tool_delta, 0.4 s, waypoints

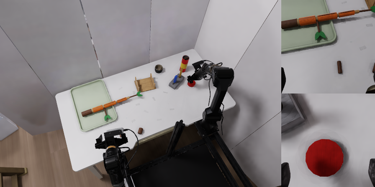R 388 1221 892, -13 93 34, 91 -3 41, 87. L -161 1045 391, -15 60 78, 98 -1 19, 100. Camera 1292, 0 85 53, 100 1 0

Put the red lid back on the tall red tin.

R487495503503496500501 L500500500
